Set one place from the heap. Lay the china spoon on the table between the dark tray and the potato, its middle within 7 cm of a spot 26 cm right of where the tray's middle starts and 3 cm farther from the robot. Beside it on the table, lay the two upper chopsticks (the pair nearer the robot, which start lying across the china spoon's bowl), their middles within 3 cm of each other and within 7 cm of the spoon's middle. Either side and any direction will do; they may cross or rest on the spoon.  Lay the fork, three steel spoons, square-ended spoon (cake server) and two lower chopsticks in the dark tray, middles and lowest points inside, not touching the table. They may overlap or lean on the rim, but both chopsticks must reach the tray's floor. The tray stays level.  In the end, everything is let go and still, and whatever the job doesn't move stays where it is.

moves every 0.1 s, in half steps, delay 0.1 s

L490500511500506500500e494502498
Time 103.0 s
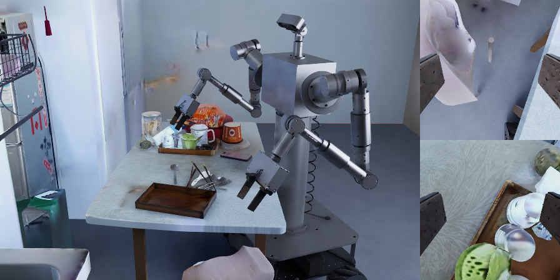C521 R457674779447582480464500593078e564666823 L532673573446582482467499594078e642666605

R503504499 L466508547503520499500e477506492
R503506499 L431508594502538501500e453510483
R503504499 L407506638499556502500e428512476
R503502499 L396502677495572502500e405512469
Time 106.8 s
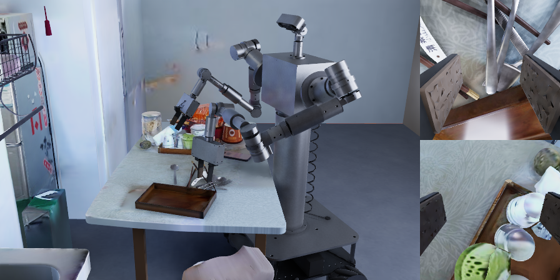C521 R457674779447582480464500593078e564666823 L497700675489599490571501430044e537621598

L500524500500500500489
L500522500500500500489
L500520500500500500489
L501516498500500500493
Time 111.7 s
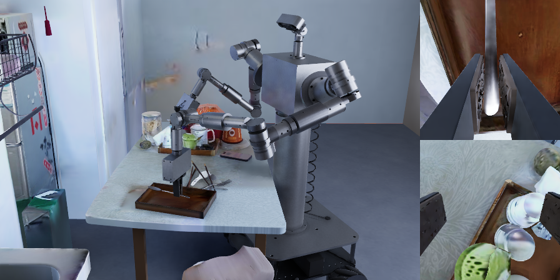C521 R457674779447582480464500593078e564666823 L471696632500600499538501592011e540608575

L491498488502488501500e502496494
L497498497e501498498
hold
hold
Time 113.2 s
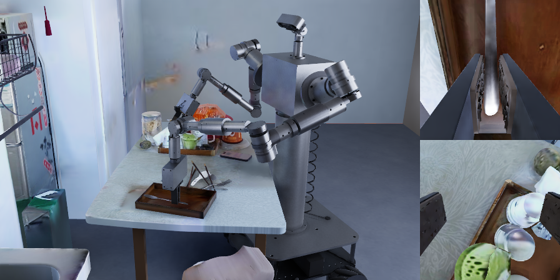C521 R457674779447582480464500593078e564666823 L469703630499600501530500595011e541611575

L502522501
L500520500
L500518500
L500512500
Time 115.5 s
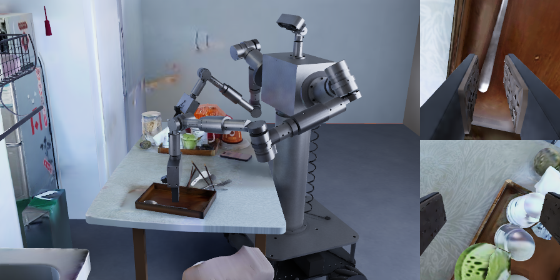C521 R457674779447582480464500593078e564666823 L469699629499600500502500600019e541610575

hold
L503500503e500500500
L508500514500496500500e499502504
L514502526500490500500e497504509
L522504540498486499500e494506515
L526504550498484499500e492508521
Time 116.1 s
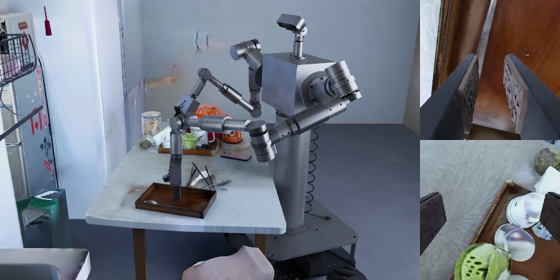C521 R457674779447582480464500593078e564666823 L471699633499600500496500600019e541611576

L532506559497482501500e494510521
L537504567497480501500e493510525
L542504571499478502500e493512525
L545502570499476502500e495512526
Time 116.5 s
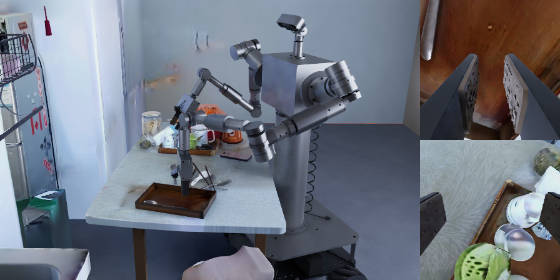C521 R457674779447582480464500593078e564666823 L479700646499600499480501598019e539613580

L547502569499476502500e493512530
L547500569499478502500e493510530
L548500567499478502500e493510530
L546498562501478503500e497510526
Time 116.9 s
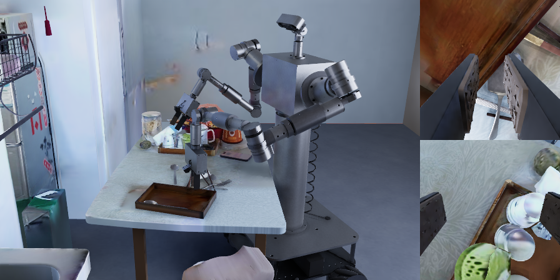C521 R457674779447582480464500593078e564666823 L489700661498600498462501592019e538615586

L542496554501482503500e496510522
L537498544501484503500e497508520
L532498535501486503500e498506516
L523498525499490502500e497504514
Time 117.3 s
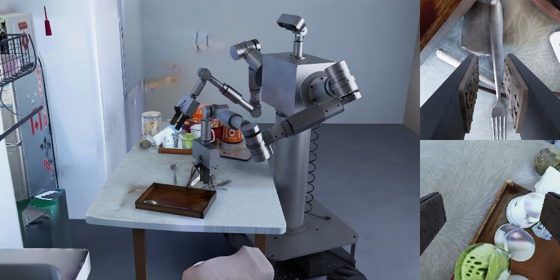C521 R457674779447582480464500593078e564666823 L498700672497600498449500586019e537617591

L513498516e498502510
L506500507e499502502
hold
hold
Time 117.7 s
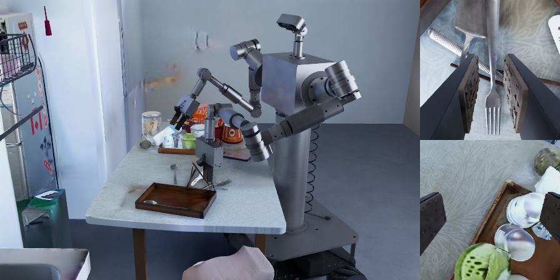C521 R457674779447582480464500593078e564666823 L500700675496600498446500584019e537618593

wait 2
L497510501500498500500
L497522503
L497526503
L497526501
L500522500
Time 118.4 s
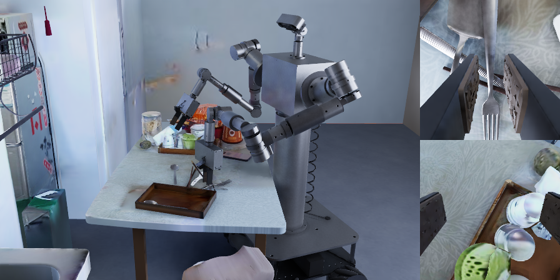C521 R457674779447582480464500593078e564666823 L500704675496600498446500584019e538619594

L502520501
L500516500
L500512500
L500508500
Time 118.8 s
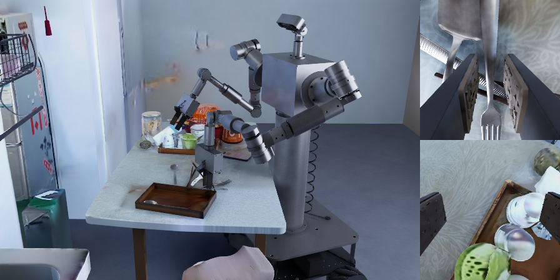C521 R457674779447582480464500593078e564666823 L500708675496600498446500584019e538621594

L500504500
L500502500500500500494
L500502500502500501494
L500500500502500501492
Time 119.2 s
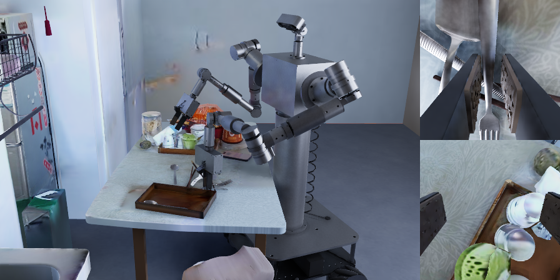C521 R457674779447582480464500593078e564666823 L500708675496600498446499584014e538621594

L500500500500500500493
L500500500500500500495
L500500500500500500495
L500500500500500500495
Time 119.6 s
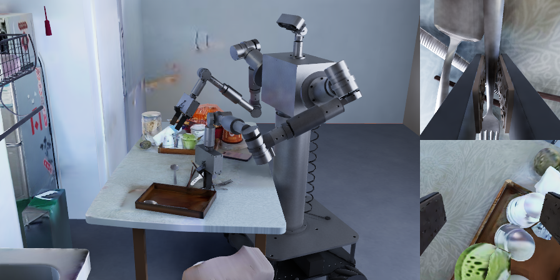C521 R457674779447582480464500593078e564666823 L500708675496600498446499584009e539621594

L500496500500500500504
L500492500
L499484502
L499478502
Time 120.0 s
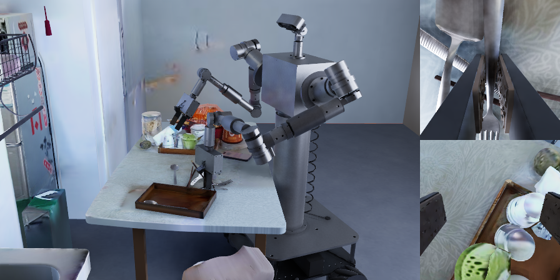C521 R457674779447582480464500593078e564666823 L500708675496600498446499584009e538621594

L498476499
L498476499
L500476500
L500476500
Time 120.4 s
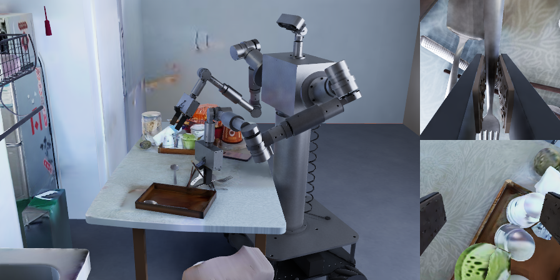C521 R457674779447582480464500593078e564666823 L500703675496600498446500584009e538619593

L500476500
L498476499
L498478499
L500476500
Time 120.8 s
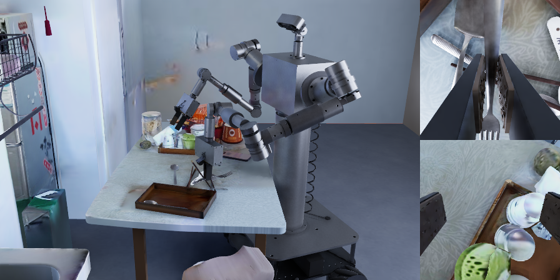C521 R457674779447582480464500593078e564666823 L500698675496600498446499584009e537617593

L500486500
hold
hold
hold
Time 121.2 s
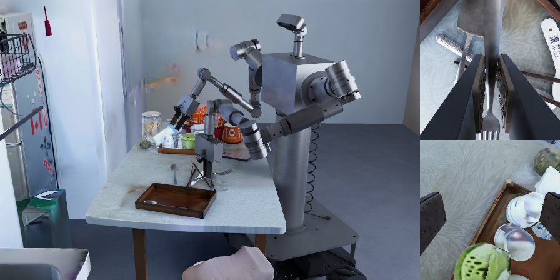C521 R457674779447582480464500593078e564666823 L500695675496600498446499584009e536616592

L498500499e499500502
L491502495500504500500e500498500
L486502486499510497500e499496497
L480504480499516497500e500494494
L473506475499520497500e499494491
L469506469499522497500e500492489
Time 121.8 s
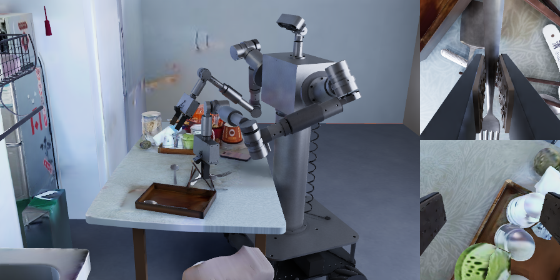C521 R457674779447582480464500593078e564666823 L497696672497600498455501589009e536615591

L464506465499524497500e500492487
L459506460499526497500e500492487
L458504457501528498500e501490485
L457504454501530498500e501488485
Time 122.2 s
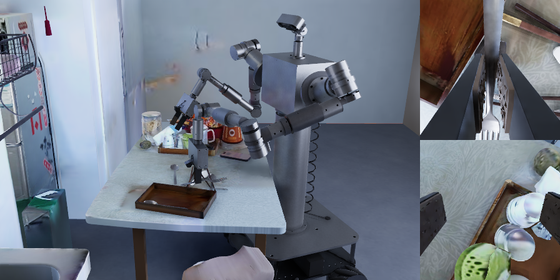C521 R457674779447582480464500593078e564666823 L489698664499600497474502596009e536613589

L458504453501532498500e500488487
L457502450501532498500e500490487
L457500450501530498500e500490487
L460500451501528498500e500490487
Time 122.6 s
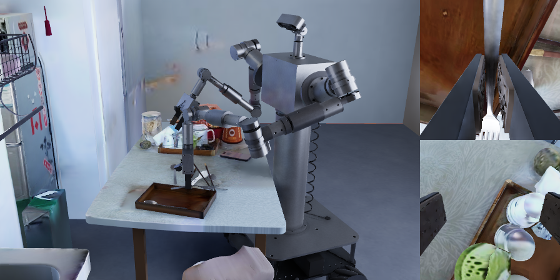C521 R457674779447582480464500593078e564666823 L479698654500600498499502600009e536611586

L463500455503526499500e500490487
L465498457503524499500e500490487
L468498459502522501500e502492490
L474498465502518501500e502492490
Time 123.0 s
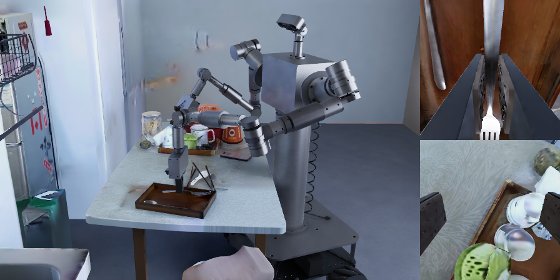C521 R457674779447582480464500593078e564666823 L471698644500600499519501598009e536609583

L479498471500516500500e500494494
L484498479500512500500e500496496
L493498491e501498496
L497500497e501500496
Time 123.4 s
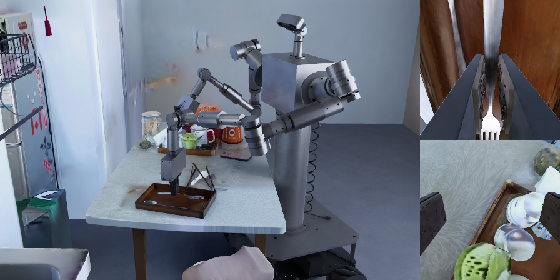C521 R457674779447582480464500593078e564666823 L467698639500600500529500596009e537608582

hold
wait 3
L500510500
L500520500
L500524500
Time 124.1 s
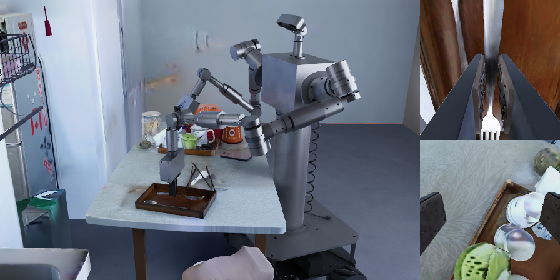C521 R457674779447582480464500593078e564666823 L467699638500600500529500596009e537608582

L502524501
L500524500
L500524500
L500522500
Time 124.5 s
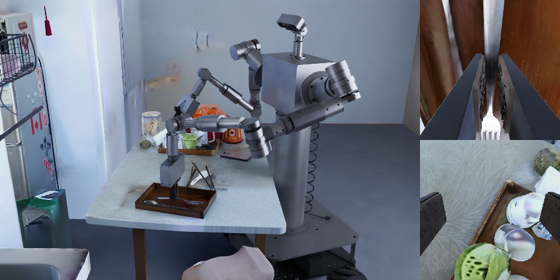C521 R457674779447582480464500593078e564666823 L467704638500600500529500596009e537610583

L502518501
L501512498
L500508500
L500504500500500500514
